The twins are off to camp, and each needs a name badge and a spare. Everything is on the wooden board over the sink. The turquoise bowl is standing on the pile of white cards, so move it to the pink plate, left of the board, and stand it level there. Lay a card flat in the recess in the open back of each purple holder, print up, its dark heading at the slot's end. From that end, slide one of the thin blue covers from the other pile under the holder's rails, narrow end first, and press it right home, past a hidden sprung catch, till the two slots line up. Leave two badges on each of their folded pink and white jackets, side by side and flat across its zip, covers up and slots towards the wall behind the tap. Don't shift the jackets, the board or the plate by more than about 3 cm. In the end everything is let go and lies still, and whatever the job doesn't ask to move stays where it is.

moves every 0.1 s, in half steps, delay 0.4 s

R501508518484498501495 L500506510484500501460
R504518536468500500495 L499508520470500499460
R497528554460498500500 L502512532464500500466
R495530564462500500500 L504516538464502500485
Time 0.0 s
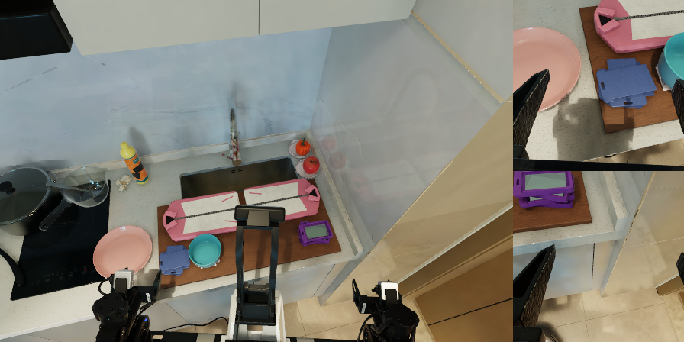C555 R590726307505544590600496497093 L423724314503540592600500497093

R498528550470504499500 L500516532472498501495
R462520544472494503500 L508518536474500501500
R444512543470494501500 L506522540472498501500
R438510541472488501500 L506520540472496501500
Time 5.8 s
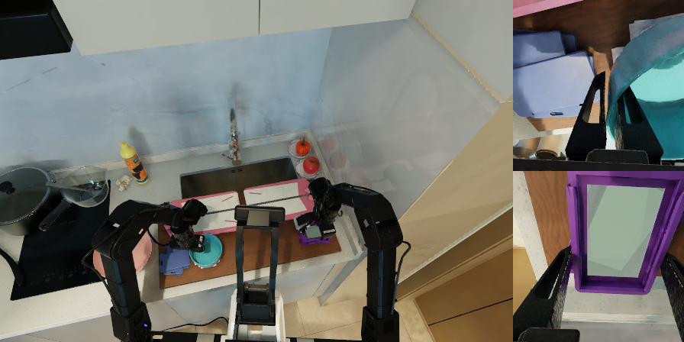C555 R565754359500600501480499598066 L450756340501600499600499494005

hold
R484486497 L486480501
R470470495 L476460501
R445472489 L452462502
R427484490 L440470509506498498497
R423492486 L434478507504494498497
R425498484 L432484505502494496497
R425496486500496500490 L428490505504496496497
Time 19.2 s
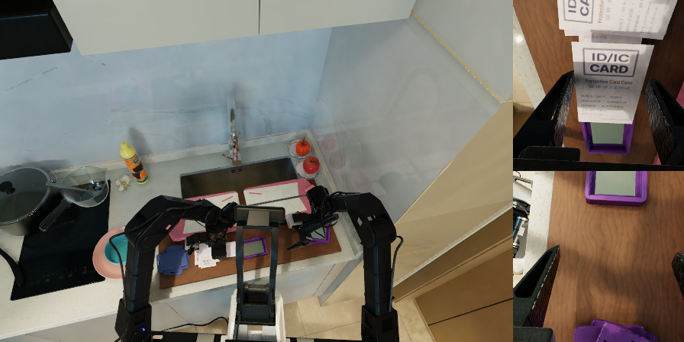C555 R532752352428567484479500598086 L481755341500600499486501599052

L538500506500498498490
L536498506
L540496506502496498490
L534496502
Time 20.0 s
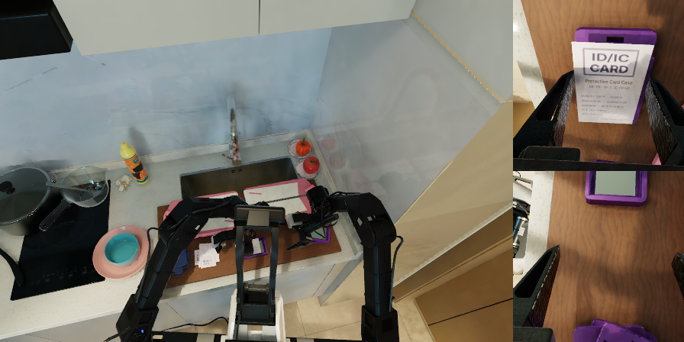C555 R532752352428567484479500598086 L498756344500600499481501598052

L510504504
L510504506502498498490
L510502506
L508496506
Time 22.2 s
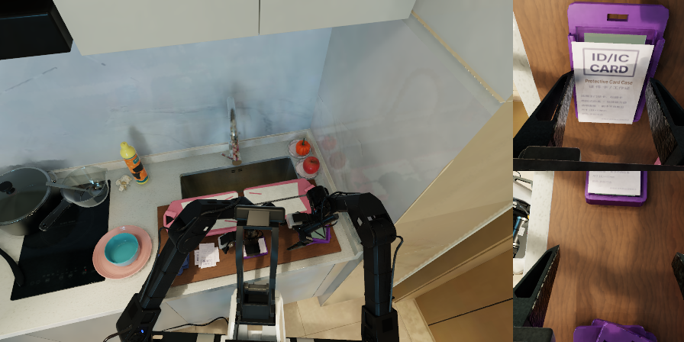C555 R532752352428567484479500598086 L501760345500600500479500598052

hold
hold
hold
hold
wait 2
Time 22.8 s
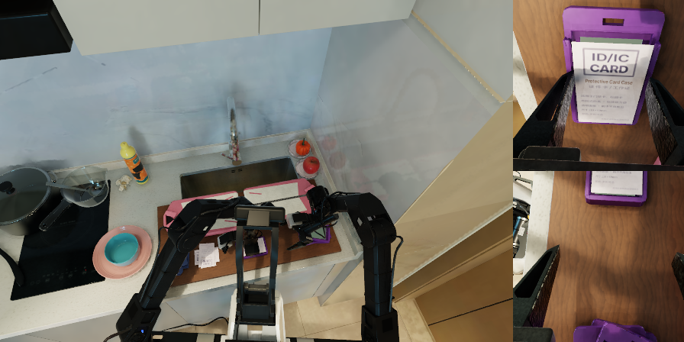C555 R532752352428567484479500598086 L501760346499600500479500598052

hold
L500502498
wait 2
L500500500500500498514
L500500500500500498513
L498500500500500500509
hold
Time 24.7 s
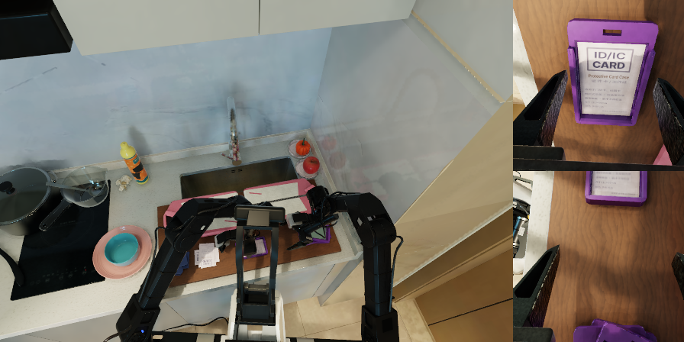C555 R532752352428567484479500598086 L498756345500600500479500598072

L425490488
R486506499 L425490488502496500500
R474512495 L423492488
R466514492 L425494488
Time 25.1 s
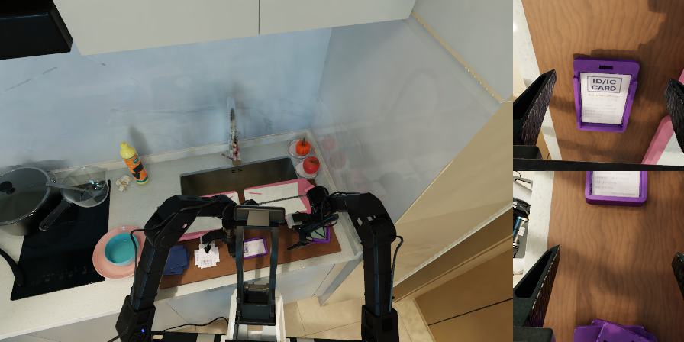C555 R532752352428567484479500598086 L483753342499600499478501598082

R459522488 L425494488502496498500
R451526486 L425492488502494498500
R449528482 L427492488
R455526484 L427494488
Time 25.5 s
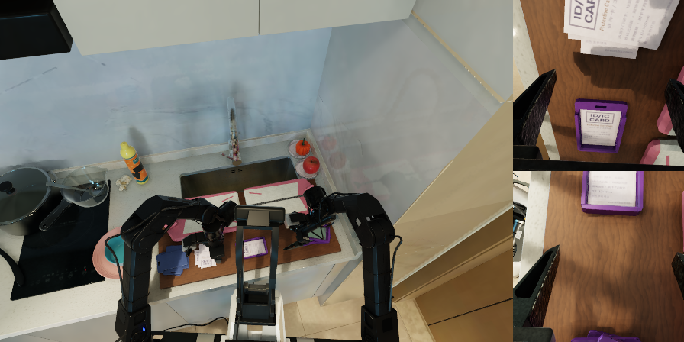C555 R528753351427566485479499598086 L470753340499600499478501598082

R459524488 L425494488
R461524490 L425494488
R469520489500500498500 L427494490502494500500
R480518491 L425496488502494500500
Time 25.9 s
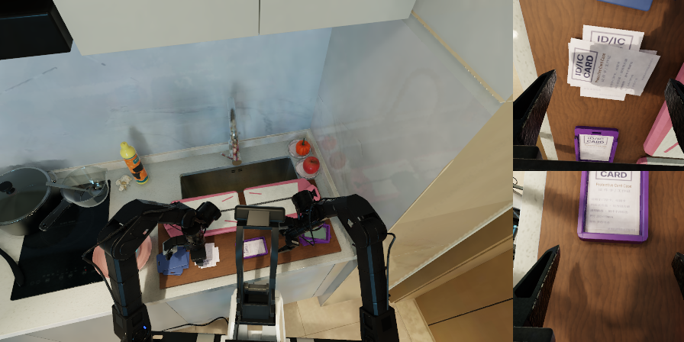C555 R519757349427566485479499598086 L456753337500600499477501597082

R484514493 L427496488502494500500
R490510496500500498467 L433496489502494500500
R496506496500500498467 L446496493
R500504500500500498480 L456498494
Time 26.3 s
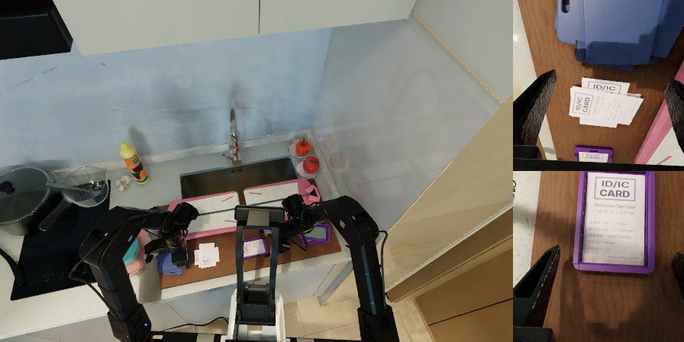C555 R513760348427567485479499598086 L441753335500600499476501597082

R500504500500500500487 L464498496
R500504500500500500487 L474498497
R500504500500500498487 L480498497502496500500
L484500497
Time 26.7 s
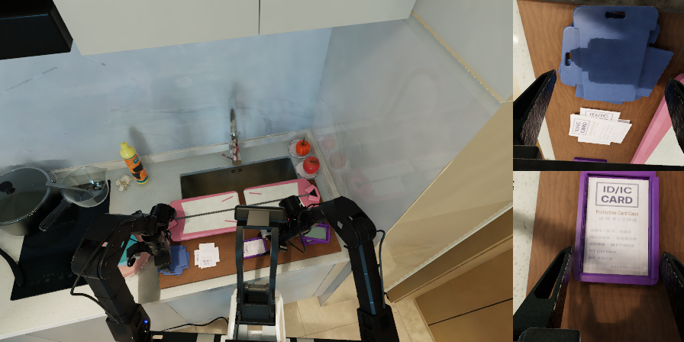C555 R511761347427567485479499598066 L430753333500600499475501597082

L484500497
L486498499
R502504498 L486498499
L486500499
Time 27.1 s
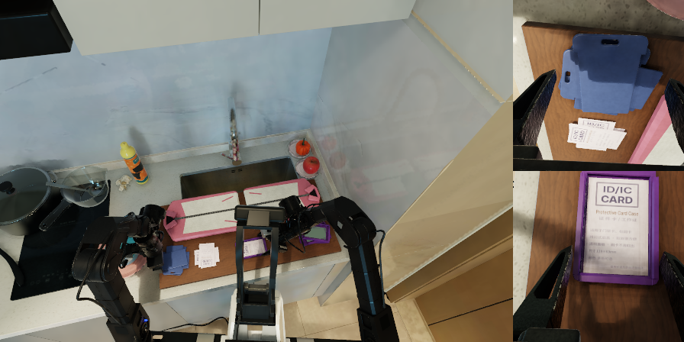C555 R511761347427567485479499598066 L425752332500600499473501596082

L490500498
L496500500
hold
hold
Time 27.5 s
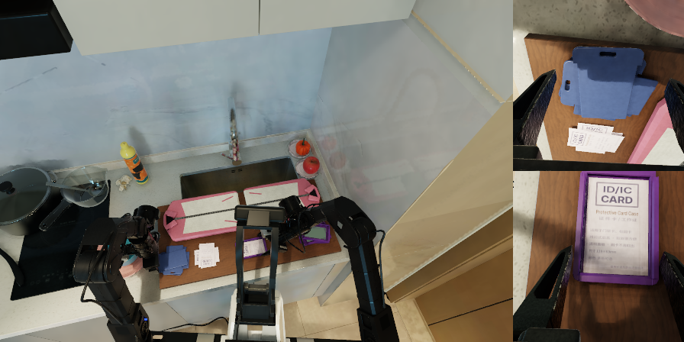C555 R511761347427567485479499598066 L422752331500600499473501596082

hold
L502520500
L502542500498500500500
L504544494
L504536492496502500500
L504526494
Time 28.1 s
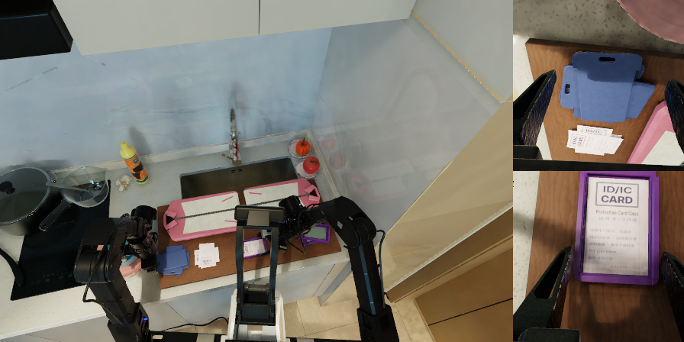C555 R511761347427567485479499598066 L422754332500600502473499596082

L502520496
L500514498
L500512498
L500508498
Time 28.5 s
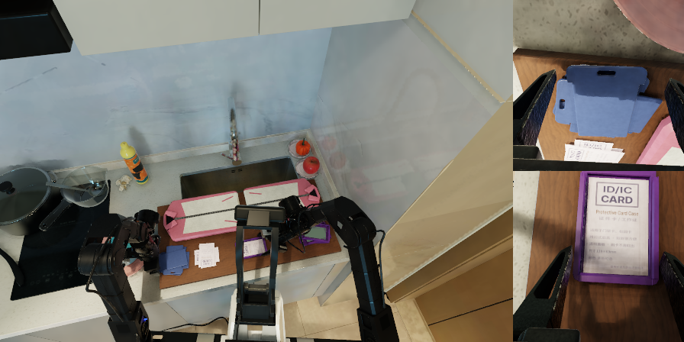C555 R511761347427567485479499598066 L422760331501600501474499596082

L502504498
L502502500498500500468
L500502500498500500468
L500502500498500500482
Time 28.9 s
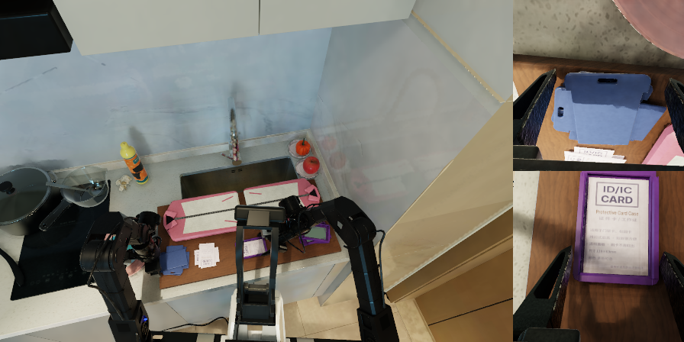C555 R511761347427567485479499598066 L422762331501600500474500596082

L500502500500500500485
L500502498498500500485
L500502498498500500485
hold
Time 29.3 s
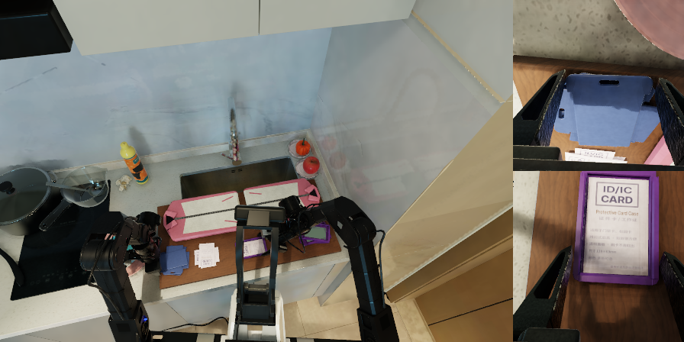C555 R511761347427567485479499598066 L422762331501600500474500596067

hold
L510480502500502502490
L518458505
L545460512502502504490
L563468521504502504490
L569478515502508500490
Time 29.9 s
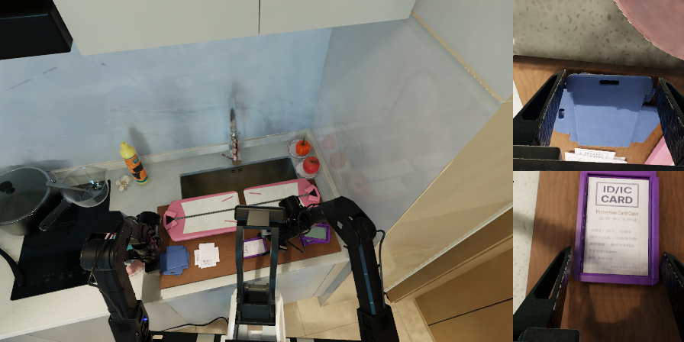C555 R511761347427567485479499598066 L423761331500600498474502597067

L569486515502506502490
L573494512500504502490
L579498514500508502490
L577500512500506502490
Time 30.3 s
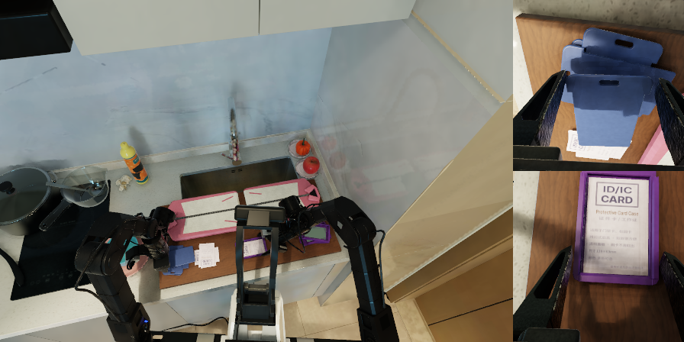C555 R511761347427567485479499598066 L433755333497600498474501597067

L579500512498506502490
L573500510498506502490
L547500510
L536502506500504502490
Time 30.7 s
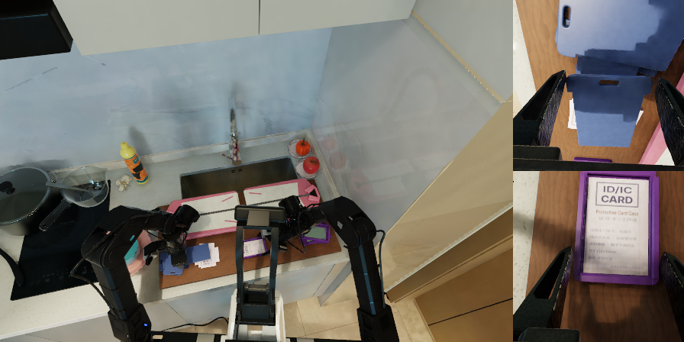C555 R511761347427567485479499598066 L447755335494600499476500597067

L534500506
L540500506500502502490
L530502507
L526502505
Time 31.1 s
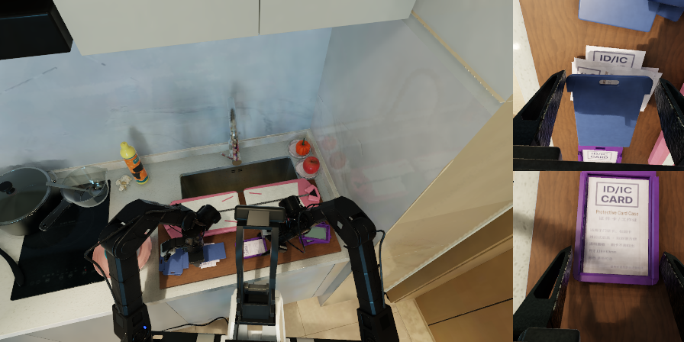C555 R511761347427567485479499598066 L457755337492600498478500598067

L516500503
L512500503500502500490
L510504506
L510506506
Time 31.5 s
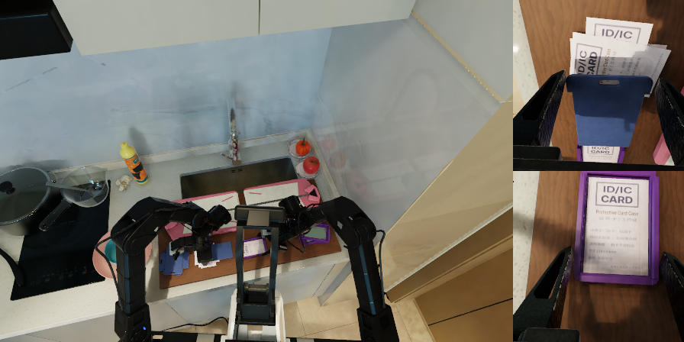C555 R511761347427567485479499598066 L463756338491600498479500598067

L512506505
L512506505502500502490
L508502504
L504498502
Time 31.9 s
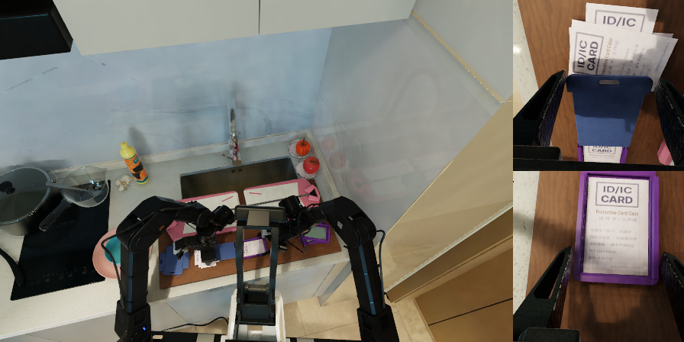C555 R511761347427567485479499598066 L465757338491600497480501598067

L502496502
L500496504
L500496502
L500496502
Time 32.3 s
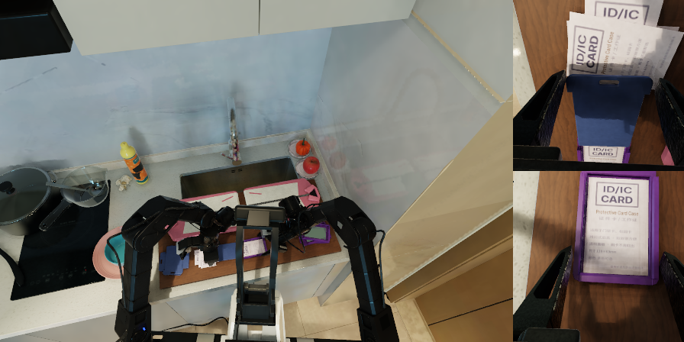C555 R511761347427567485479499598066 L467758338489599497480500598067

L500496502
hold
L502506500
L502514498
L508514502
L512512503
L518508503
L520506501
L524506503500502496490
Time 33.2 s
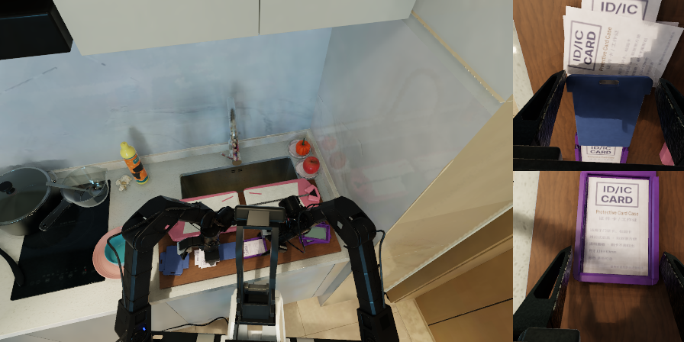C555 R511761347427567485479499598066 L467759339490599498480500598067

L526506505502500492490
L532506506502500490490
L540508508502500490490
L549508510502500492490
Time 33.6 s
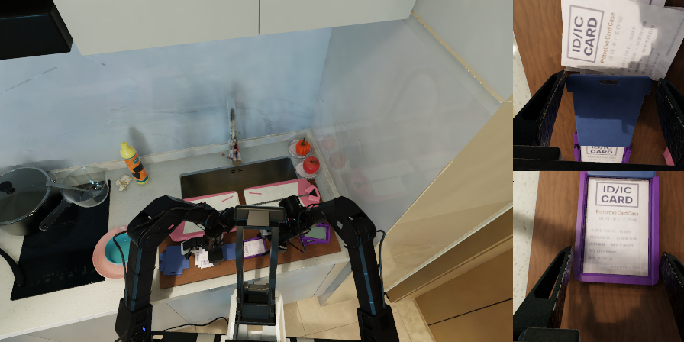C555 R511761347427567485479499598066 L471760339491600499480499598067

L553508511502500492490
L553506511502502494490
L547504512
L532504506
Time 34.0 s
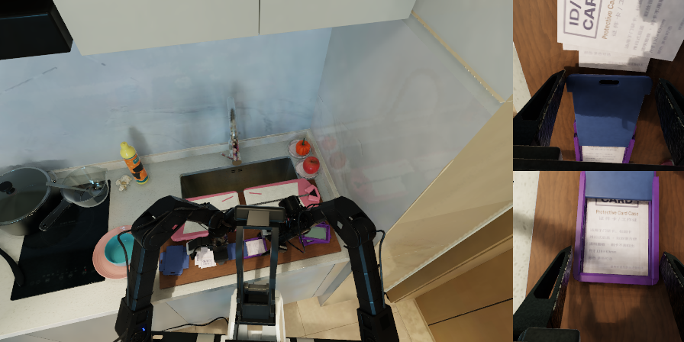C555 R511761347427567485479499598066 L477761341496600500479499598067

L526504505
L524502505
L528502505
L526504505
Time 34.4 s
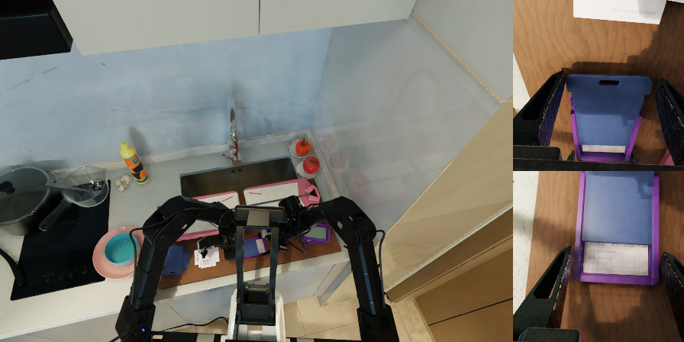C555 R511761347427567485479499598066 L486762343499600501480499598067

L520502505
L518502503
L520500505
L516500503
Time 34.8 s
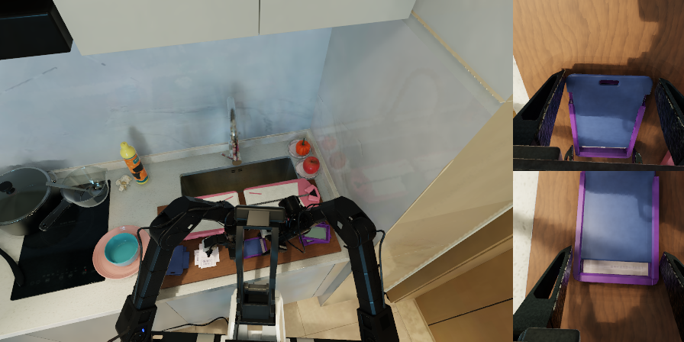C555 R511761347427567485479499598066 L489762343498600501480499598067

L512502501
L508498502
L504494500
L504494500
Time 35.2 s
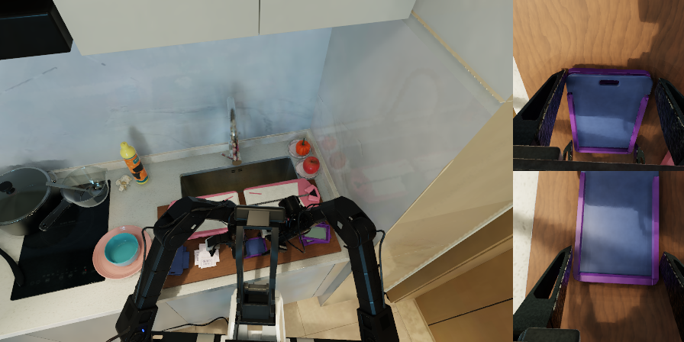C555 R511761347427567485479499598066 L491762344497600500480499598067

L506496500
L506496502
L508496502
L506498500
L504498498
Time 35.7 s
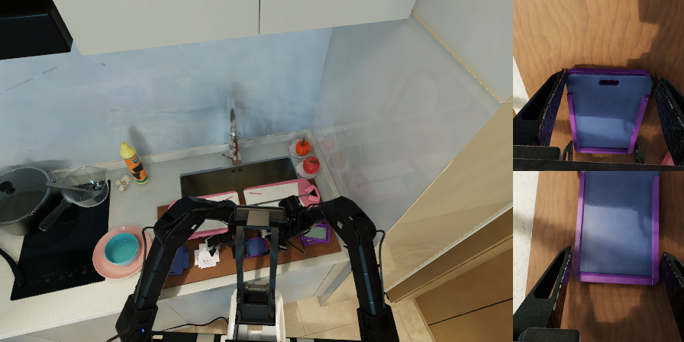C555 R511761347427567485479499598066 L491762344497600500480499598067

L504498498
L504498498
L504498500
L504498500
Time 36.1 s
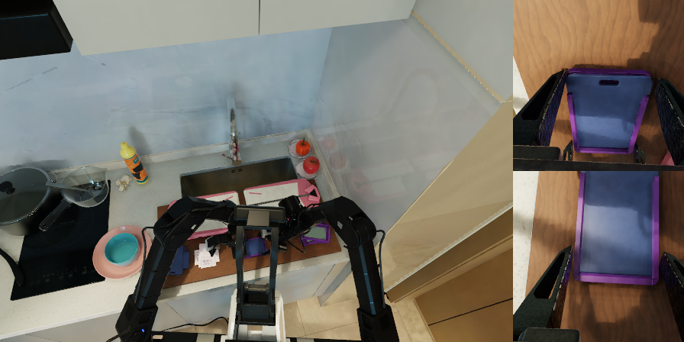C555 R511761347427567485479499598066 L491762344497600500480499598067

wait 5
R500500500500500500521
R500500500500500500521
R498496498498500504514 L496502502
R498490502 L482506505
R498490502 L484506505
R498490502 L490504502
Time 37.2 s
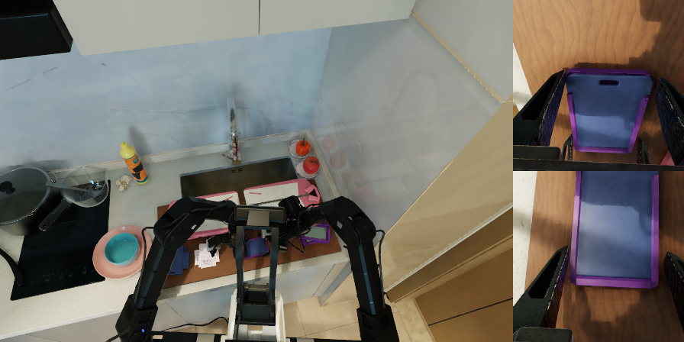C555 R512763347428568485479500598084 L493761343501600500481500598067

R498492502 L494502500
R512478507 L496502500
R529462513502500502500
R545446520506502492500 L500492502
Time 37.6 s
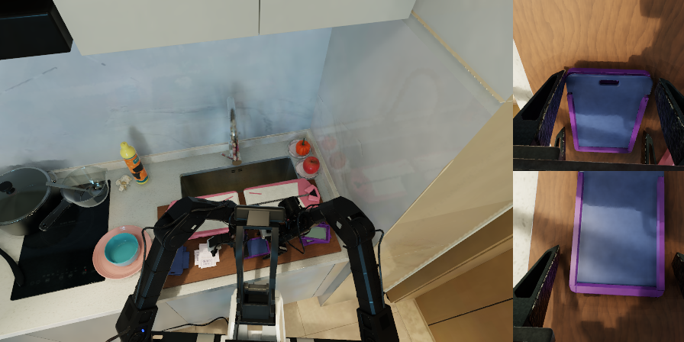C555 R511763347428568484479500598086 L493761344500600500480500598067

R553442523509504482500 L504482502500500498490
R535456518507502488500 L504484502
R537460518507502484500 L500478502502514498490
R551460518507502474500 L494474498500530500490
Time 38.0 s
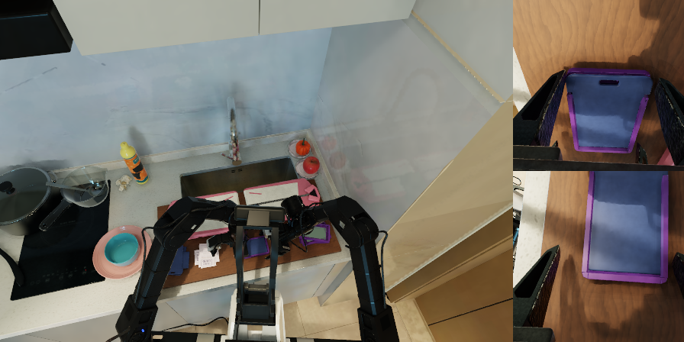C555 R516758347429569483478502598086 L492761343499600500480500598067

R539462516507500482500 L496476498500522498490
R543460524509502482500 L488468503500520498490
R559470521509502474500 L478460503500530498490
R547476518507502480500 L482466505500522498490
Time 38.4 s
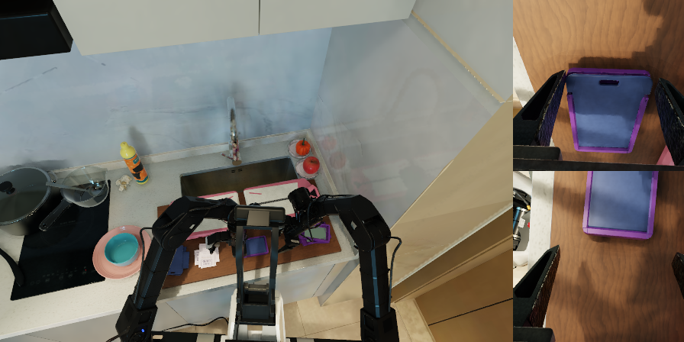C555 R525751348441579485479502598086 L491758344499600500490500600067

R549478522507502482500 L475468517502520498490
R565486523509500474500 L463466526500528498490
R553488519507502480500 L467472524500518498490
R551486520507502480500 L466480534502520498490
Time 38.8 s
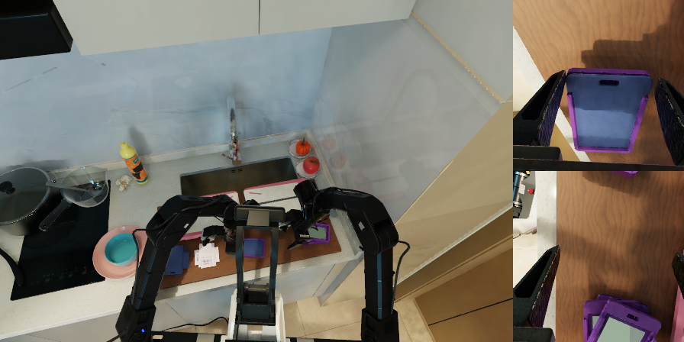C555 R535745352455588490479501598086 L487752345499600500510500600067

R565490521509502474500 L458490540500532498490
R549492518507502482500 L466494534500518498490
R543490516507502480500 L464498536500518500490
R551490518507502470500 L458502540498532500490
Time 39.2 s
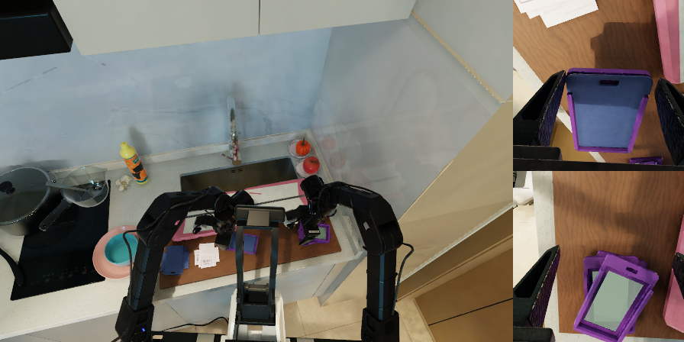C555 R545744354468594492479500598086 L481748349500600500527500596067

R545492516508500468500 L447504555498532500490
R535496512508500468500 L447502555500532500490
R516498505503500482500 L468502534500518500490
L467504532498518500490
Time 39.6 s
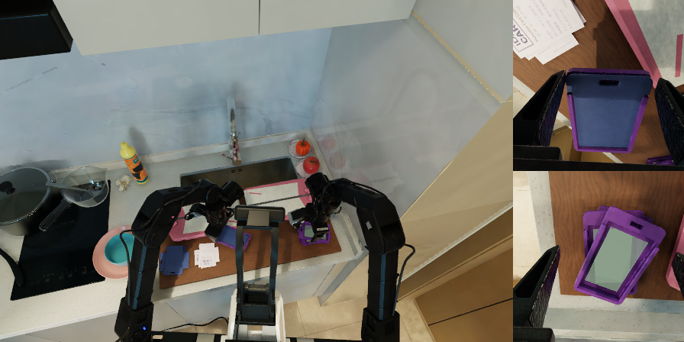C555 R556744357486599497479500598086 L473747357500600500546500589067

R498500504 L462504540498532498490
L468504534500518500490
L466504534498518500490
L460504540498532500490
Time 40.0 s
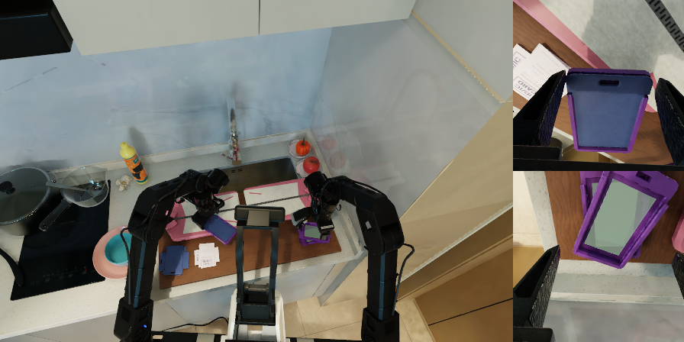C555 R561743358500600500480500598086 L463747366500600500566500575067

L466506536500516500490
L468508534498516500490
L462508540498532500490
L468510534500518500490
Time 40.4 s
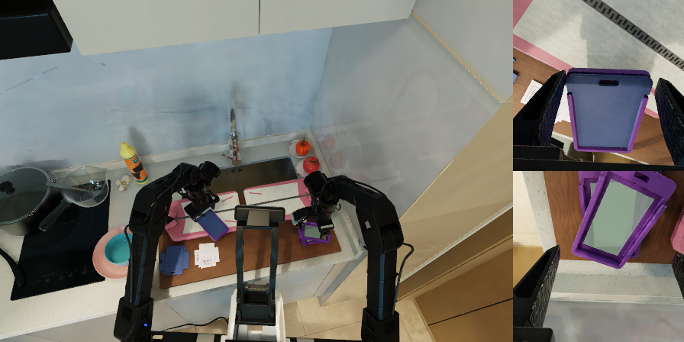C555 R561743359500600500480500598086 L457747373500600500578500563067

L471516529498516500490
L475518527498528498490
L475518529500520500490
L481522519498518500490
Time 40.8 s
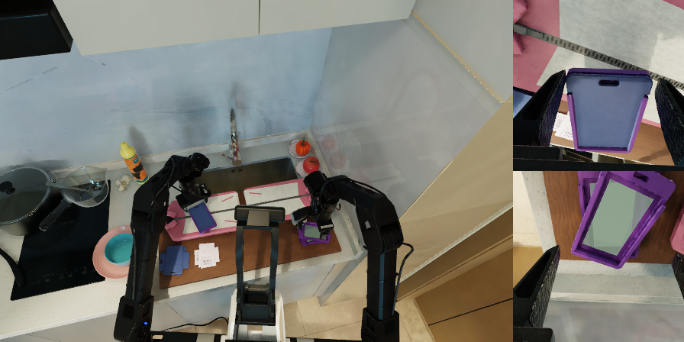C555 R561743359500600500480500598086 L449747381500600501586500551067

L487524517498522500490
L489526513498520500490
L492520508498514500490
L498518504498508498490
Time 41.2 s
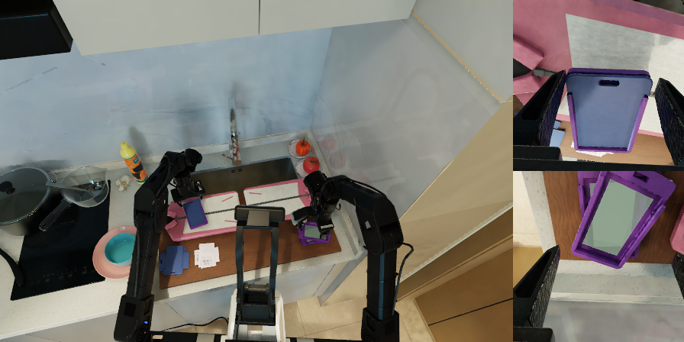C555 R561743359500600500480500598086 L445749385500600501594500535067

L502518500500508498490
L500518498500508500490
L500514496498506500490
L502506496
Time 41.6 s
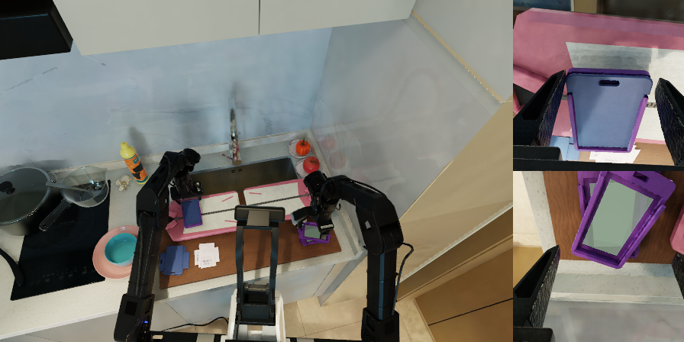C555 R561743359500600500480500598086 L443753387500600500597500524067

L504506494
L504502492500502500514
L504500496500500500512
L504498500500500498508
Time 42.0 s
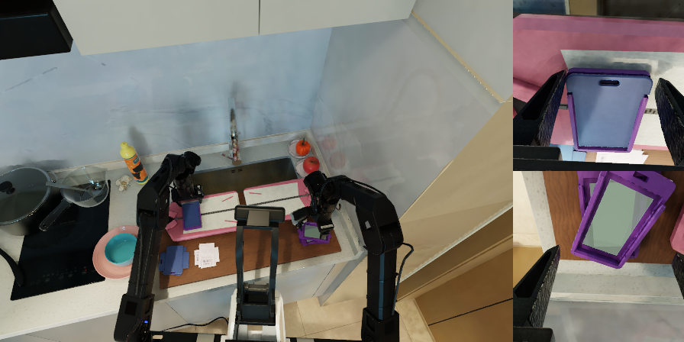C555 R561743359500600500480500598086 L443756387500600500598500521067

L504500500
hold
hold
hold
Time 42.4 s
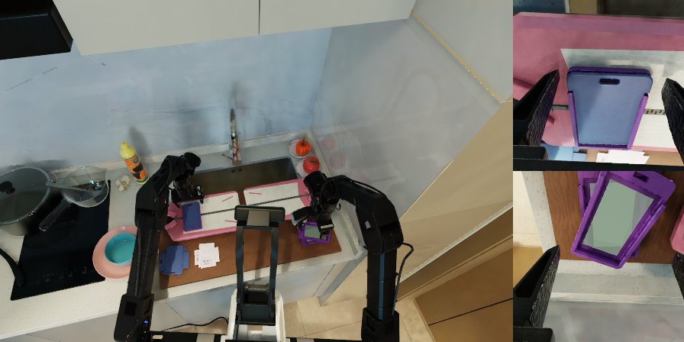C555 R561743359500600500480500598086 L443756386500600499598500520077

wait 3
R502504500500514500500 L502480498
R506508500500528500500 L502458498
R506508500500530500500 L513460473502504500500
R506508500500528500500 L522476449502506500500
R506508500500520500500 L519484441
R506508498500518500500 L517482443502504502493
R506508498498522500500 L521486439504504502493
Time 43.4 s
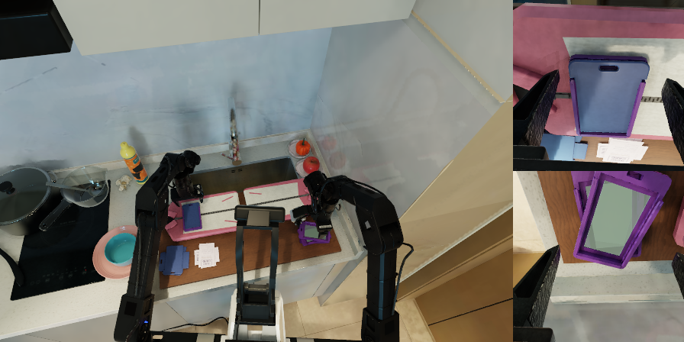C555 R561743359500600501495499600086 L444752385501600500598499519077

R506506500498520500500 L523488435
R508518500500510500500 L521490433500504500500
R508528498 L523492433502504500500
R510530494 L523494435502506500500
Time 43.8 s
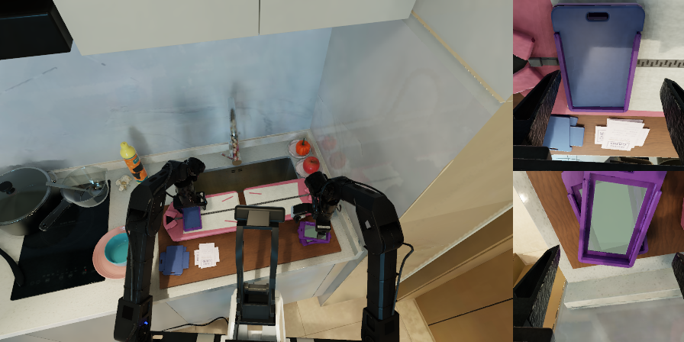C555 R562744359500600501510499599086 L449751372500600499599500516071

R510532496 L521494437502506500500
R510534496 L523494435502504500500
R510532496 L521494437502504500500
R506526496 L521500437502506500500
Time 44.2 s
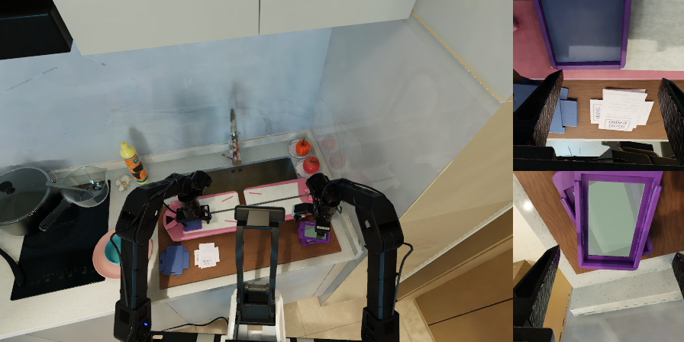C555 R563748359500600501515499599086 L454750359500600499599500513071

R502524498 L523504433502508500500
R500516498 L516502453
R502514496 L508510468500506500500
R502514498 L507522476500504500500
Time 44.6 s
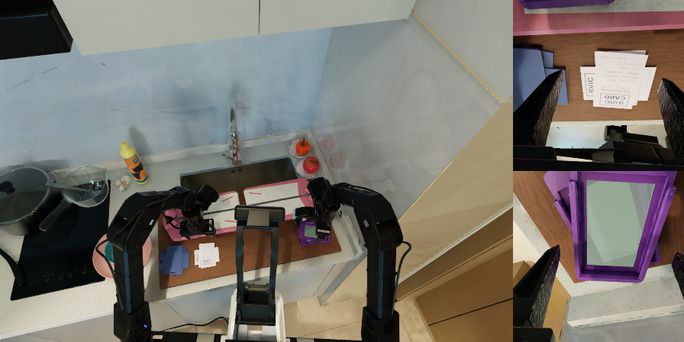C555 R565754359501600501515499599086 L458750347500600499599500510071

R502510498498498500467 L505516480
R502506496498498500467 L500508490
R502502498500500500480 L500502500
R502502500500500500487
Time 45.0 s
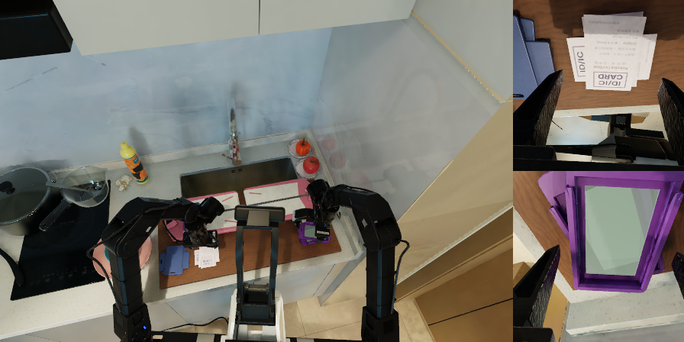C555 R564756359501600501515499599079 L461753339500600499600500505071

R502500498500500500487
R502502498500500500487
hold
hold
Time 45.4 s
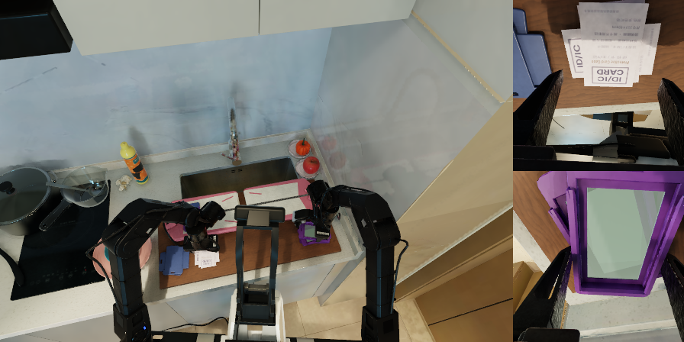C555 R564757359501600501514499599066 L462753338501600499600500505071

R490486496500498500490
R478470495500494500490
R451472490502488500490
R427480490504486502490
R431488487502488502490
